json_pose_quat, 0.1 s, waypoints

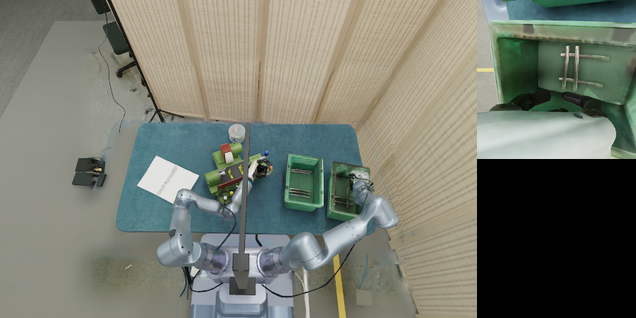R 374 -533 166, -34 4 -94, 93 -11 -34, 14, tips 0 106 102, -20 122 130, -26 79 87, -42 75 79, -59 69 78. L 441 -129 235, 16 -99 0, 99 16 0, 22, tips 2 93 115, 21 117 144, 30 69 105, 44 68 91, 58 62 77. Camera -152 -7 1407, 48 3 -88, 3 -100 -2
{"right": {"position": [0.374, -0.533, 0.166], "rotation": [0.129, -0.737, -0.654, 0.113], "gripper": 0.014, "thumb": [0.000, 0.106, 0.102], "index": [-0.020, 0.122, 0.130], "middle": [-0.026, 0.079, 0.087], "ring": [-0.042, 0.075, 0.079], "little": [-0.059, 0.069, 0.078]}, "left": {"position": [0.441, -0.129, 0.235], "rotation": [0.539, 0.459, 0.536, -0.460], "gripper": 0.022, "thumb": [0.002, 0.093, 0.115], "index": [0.021, 0.117, 0.144], "middle": [0.030, 0.069, 0.105], "ring": [0.044, 0.068, 0.091], "little": [0.058, 0.062, 0.077]}}

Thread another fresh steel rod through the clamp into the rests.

{"right": {"position": [0.374, -0.535, 0.158], "rotation": [0.128, -0.736, -0.655, 0.113], "gripper": 0.021, "thumb": [0.000, 0.106, 0.101]}, "left": {"position": [0.441, -0.129, 0.234], "rotation": [0.536, 0.460, 0.538, -0.460], "gripper": 0.000}}
